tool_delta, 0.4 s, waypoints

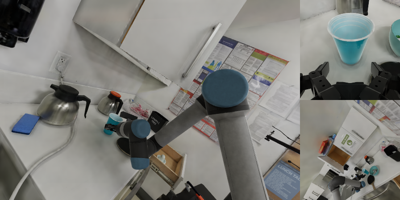R -24 362 665, -35 61 71, 90 0 44, 82. Camera 433, 9 15 98, 85 -52 0

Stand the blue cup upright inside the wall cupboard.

R510500521500500500501
